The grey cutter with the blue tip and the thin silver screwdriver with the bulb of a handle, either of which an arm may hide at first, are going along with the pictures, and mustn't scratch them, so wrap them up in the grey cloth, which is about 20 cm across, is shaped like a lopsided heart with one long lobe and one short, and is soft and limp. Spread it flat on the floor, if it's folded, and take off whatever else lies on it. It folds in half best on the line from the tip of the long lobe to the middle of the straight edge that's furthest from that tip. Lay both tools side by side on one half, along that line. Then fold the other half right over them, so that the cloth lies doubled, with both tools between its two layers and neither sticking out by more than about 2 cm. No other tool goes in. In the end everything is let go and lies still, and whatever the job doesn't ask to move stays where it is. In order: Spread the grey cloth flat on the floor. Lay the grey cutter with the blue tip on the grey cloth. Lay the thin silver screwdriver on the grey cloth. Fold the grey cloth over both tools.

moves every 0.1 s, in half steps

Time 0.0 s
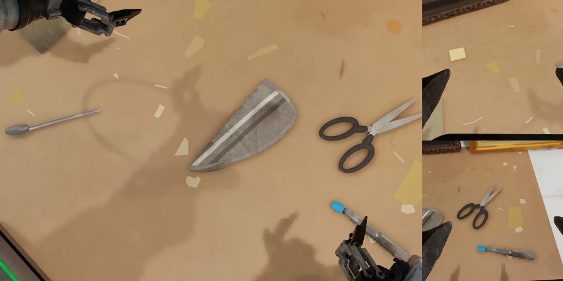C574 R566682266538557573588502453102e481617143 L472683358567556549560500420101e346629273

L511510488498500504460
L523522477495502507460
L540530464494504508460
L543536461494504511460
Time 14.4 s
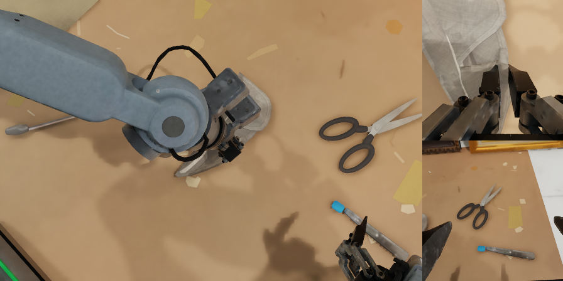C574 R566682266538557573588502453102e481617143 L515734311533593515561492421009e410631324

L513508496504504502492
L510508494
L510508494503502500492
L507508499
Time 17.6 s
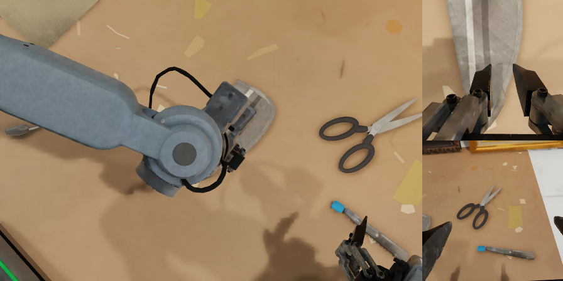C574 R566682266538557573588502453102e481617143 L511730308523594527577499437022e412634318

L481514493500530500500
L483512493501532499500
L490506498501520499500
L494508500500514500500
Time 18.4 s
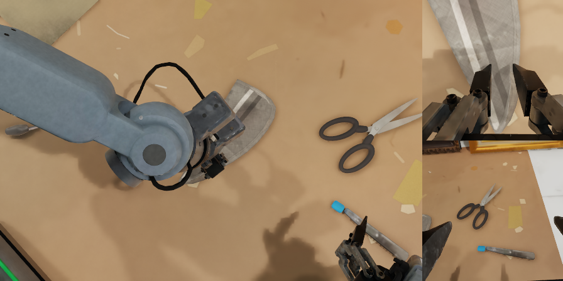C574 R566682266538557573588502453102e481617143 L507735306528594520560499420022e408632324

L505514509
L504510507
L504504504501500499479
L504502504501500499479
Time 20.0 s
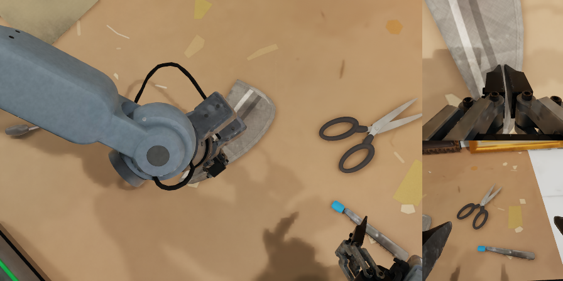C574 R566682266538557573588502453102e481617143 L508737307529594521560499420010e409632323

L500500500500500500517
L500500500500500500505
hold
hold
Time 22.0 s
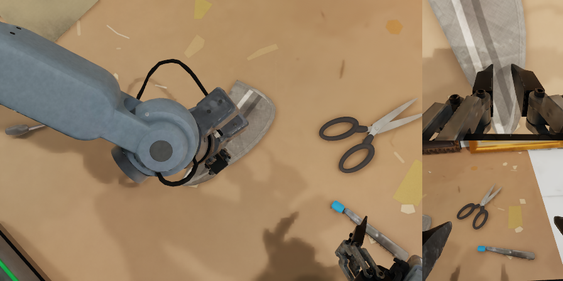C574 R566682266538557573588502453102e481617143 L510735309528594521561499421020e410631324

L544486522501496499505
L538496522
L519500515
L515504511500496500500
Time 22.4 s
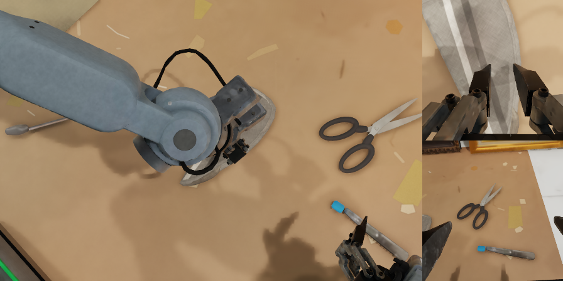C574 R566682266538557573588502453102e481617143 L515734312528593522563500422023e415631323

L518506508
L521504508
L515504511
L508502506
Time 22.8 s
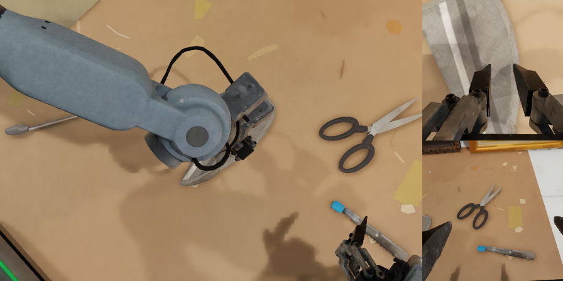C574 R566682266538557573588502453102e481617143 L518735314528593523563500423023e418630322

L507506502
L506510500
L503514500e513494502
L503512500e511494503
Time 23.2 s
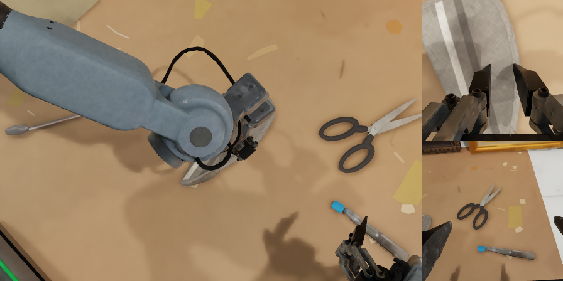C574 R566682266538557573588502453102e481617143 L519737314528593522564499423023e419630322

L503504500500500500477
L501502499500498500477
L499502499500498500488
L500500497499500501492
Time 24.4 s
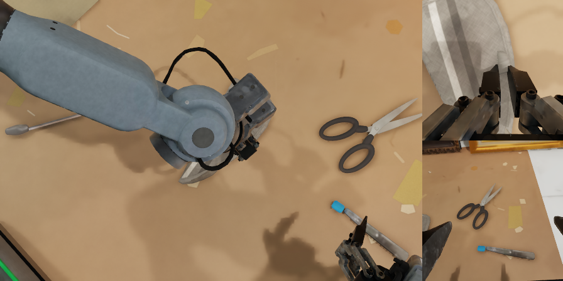C574 R566682266538557573588502453102e481617143 L519737314528593522564499423009e420630322

hold
hold
hold
hold
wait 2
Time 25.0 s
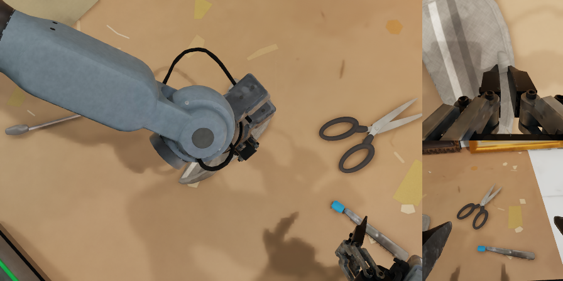C574 R566682266538557573588502453102e481617143 L519737314528593522564499423009e419630322

L496480504497492497492
L490462506495486494492
L485448513492478491492
L481440514491472490492
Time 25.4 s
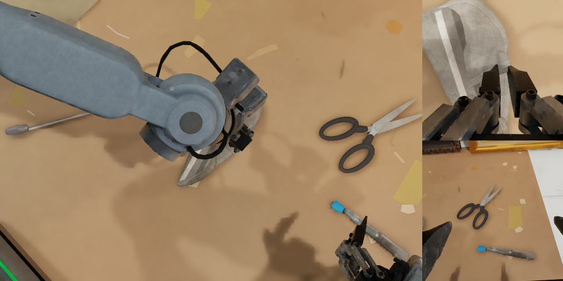C574 R566682266538557573588502453102e481617143 L516730316528593522573494432009e413630325

L471440518489470488492
L463444519490468485492
L452458524490466485492
L448468523490466485492
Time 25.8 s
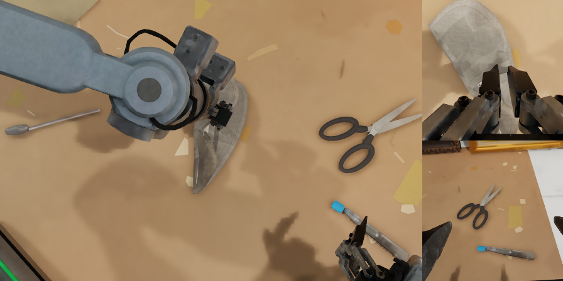C574 R566682266538557573588502453102e481617143 L507720321532592523586482452009e398630327

L440486529492466485492
L439502531494468484492
L442520528494470487492e424506474
L445530528495472488492e434508468
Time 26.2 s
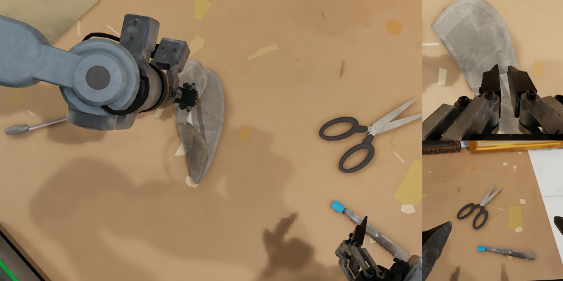C574 R566682266538557573588502453102e481617143 L496721327536589527592471474009e383631325

L452536524496476490492
L456538523499482493492
L472528517499490496492
L475526514499494499492
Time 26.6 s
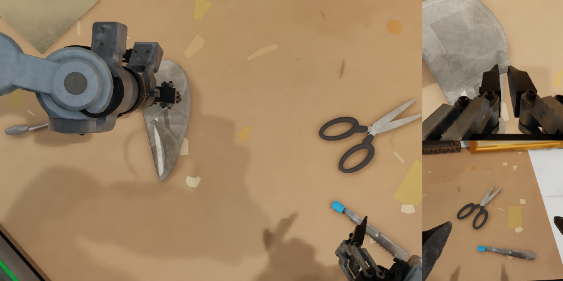C574 R566682266538557573588502453102e481617143 L489728330538588529593466484009e376631321

L482524516
L482524513500496500492
L487518512
L491514511
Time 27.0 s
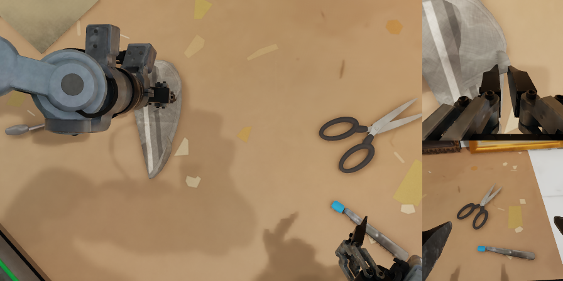C574 R566682266538557573588502453102e481617143 L486732332537588529593465486009e375632320

L491514511
L491514511
L490514509
L490514509
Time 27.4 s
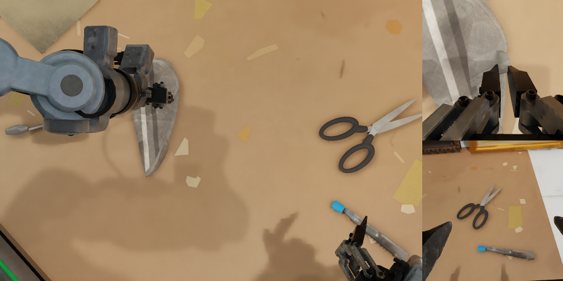C574 R566682266538557573588502453102e481617143 L485734332538588529593465486009e374632320

L492512509
L495506507
L498502504
L500500506
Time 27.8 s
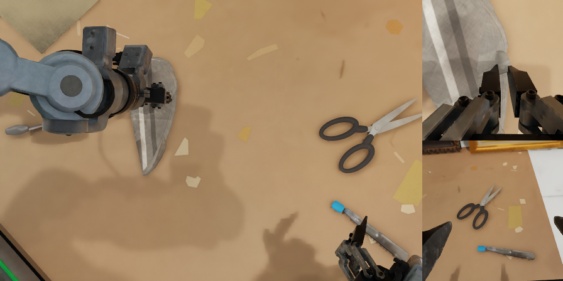C574 R566682266538557573588502453102e481617143 L484735333537588530593465486009e374631320

L500500506
L498500504
L498500504
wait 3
L506482497501508499492
L512464495500520497492
L520442493499530496492
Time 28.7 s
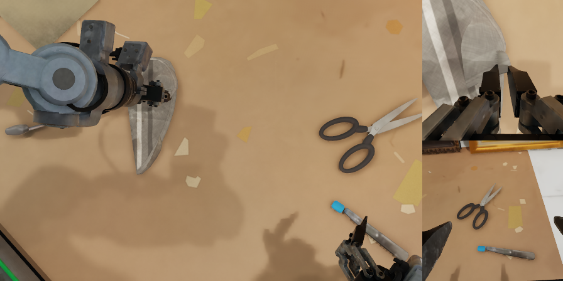C574 R566682266538557573588502453102e481617143 L484731332540588526591465477009e372629323

L524430494499534496492
L527424492497534494492
L527424492497536494492
L526424496499536493492
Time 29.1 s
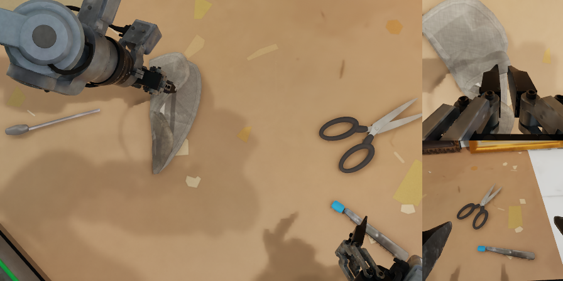C574 R566682266538557573588502453102e481617143 L488718331547587512581462456009e368621332

L526424499499534493492e488468532
L524426497499534496492e493472528
L527424500500534494492
L525424504499536493492
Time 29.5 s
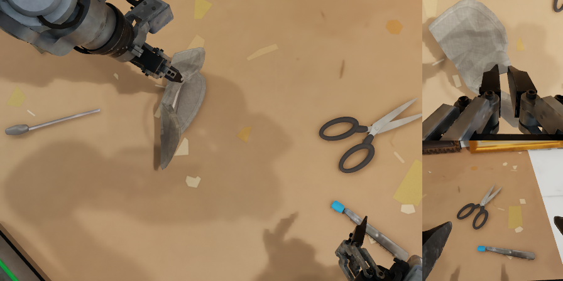C574 R566682266538557573588502453102e481617143 L491704329551586498566459437009e367615339

L523426501499536496492
L521434505502528496492
L523442501500524494492
L511468501500514497492e511468530
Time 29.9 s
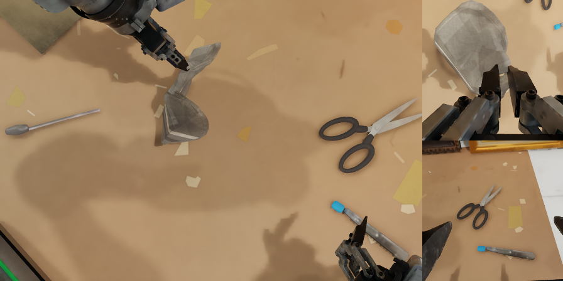C574 R566682266538557573588502453102e481617143 L494693329551585487552457426009e368609344

L507486505e509476522
hold
L503496497
L504496499
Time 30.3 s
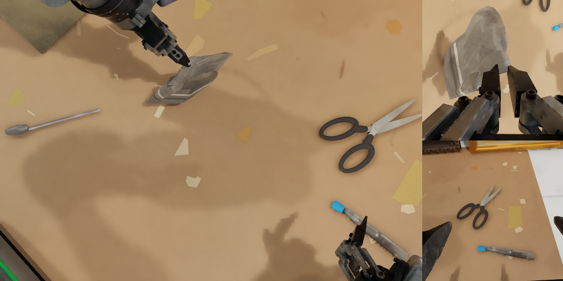C574 R566682266538557573588502453102e481617143 L495692330551585487551458425009e369606347

hold
hold
hold
hold
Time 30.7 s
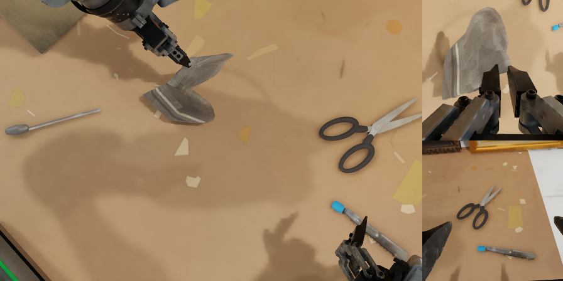C574 R566682266538557573588502453102e481617143 L495692330552585487551457425009e369606347

hold
hold
hold
hold
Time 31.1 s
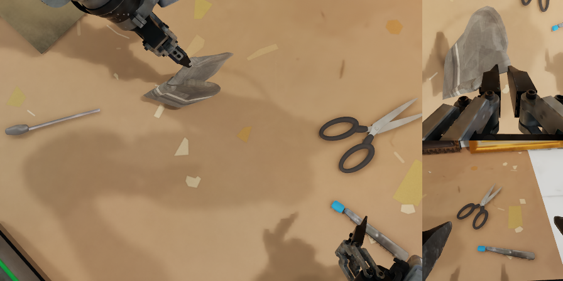C574 R566682266538557573588502453102e481617143 L495692330552585487551457425009e369606347

hold
hold
hold
hold
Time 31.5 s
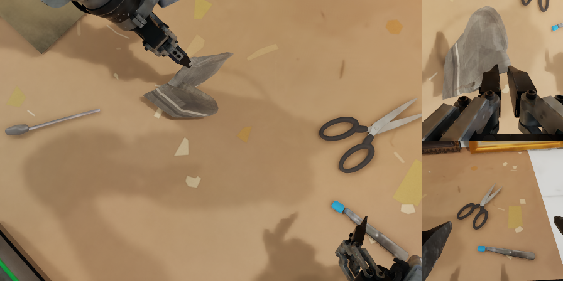C574 R566682266538557573588502453102e481617143 L495692330552585487551457425009e369606347

hold
hold
hold
hold
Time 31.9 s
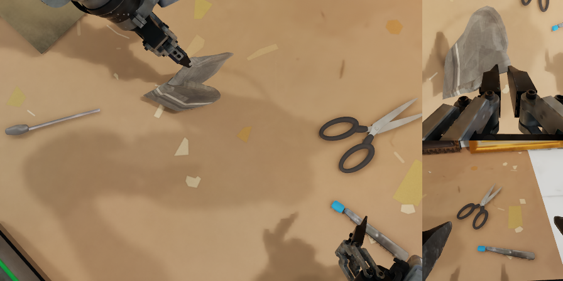C574 R566682266538557573588502453102e481617143 L495692330552585487551457425009e369606347

hold
hold
hold
hold
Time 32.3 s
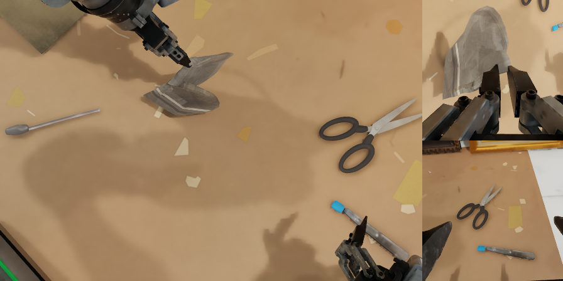C574 R566682266538557573588502453102e481617143 L495692330552585487551457425009e369606347

hold
hold
hold
hold
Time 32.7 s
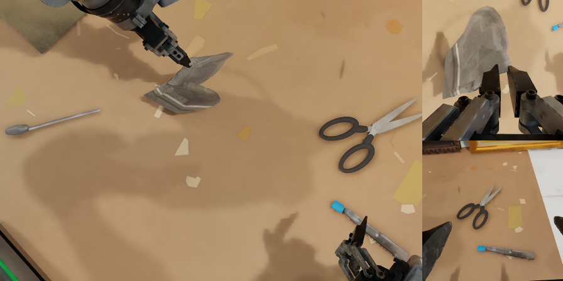C574 R566682266538557573588502453102e481617143 L495692330552585487551457425009e369606347

hold
hold
hold
hold
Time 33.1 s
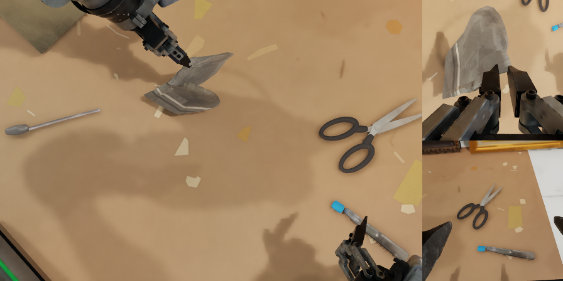C574 R566682266538557573588502453102e481617143 L495692330552585487551457425009e368606347

L488502481500500497492
L478502463
L462508440500498497492
L461508435503496495492
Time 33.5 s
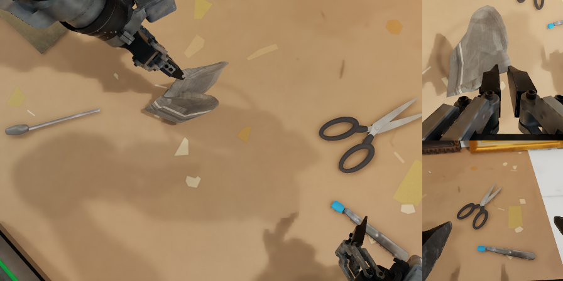C574 R566682266538557573588502453102e481617143 L492692323555583490551457426009e364606345

L469510450e480488499
L472508450499500499492e486490499
L473506449502498496492
L474508453
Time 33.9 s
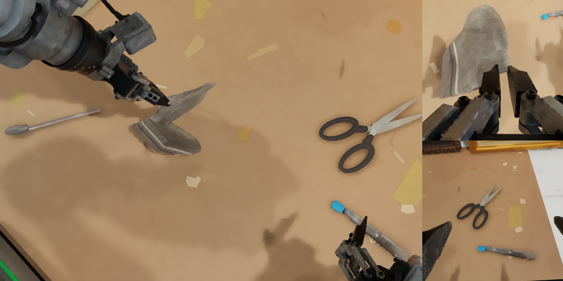C574 R566682266538557573588502453102e481617143 L487693313558581490550456426009e361605343

L489516448502500496492
L506520449508496491492
L514532426503498492492
L526534436503498492492
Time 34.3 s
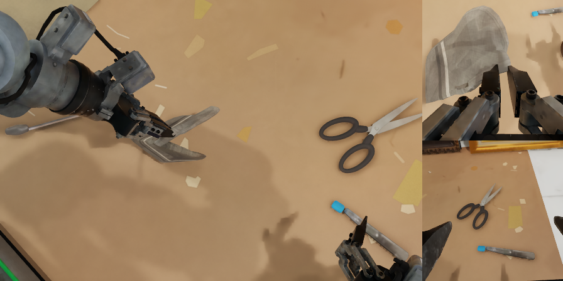C574 R566682266538557573588502453102e481617143 L490696302564577495548455425009e362612339

L535540458506498495492
L538546471507496496492
L543546497508494500492e539550465
L540550515507496507492e543542470
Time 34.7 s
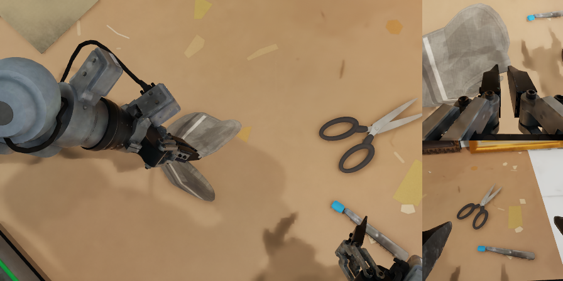C574 R566682266538557573588502453102e481617143 L500704297566575500549458424009e371622333

L543548534508494509492
L546546542509494508492
L546544539509494508492
L546546542509494508492
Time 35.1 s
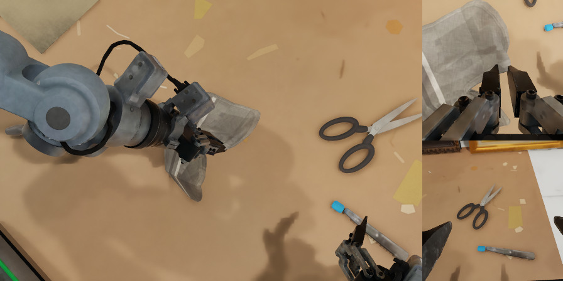C574 R566682266538557573588502453102e481617143 L510712303562578506553464423009e382628329

L546544539509494508492
L544546541509494508492
L538546536508498509492
L530546537506502510492
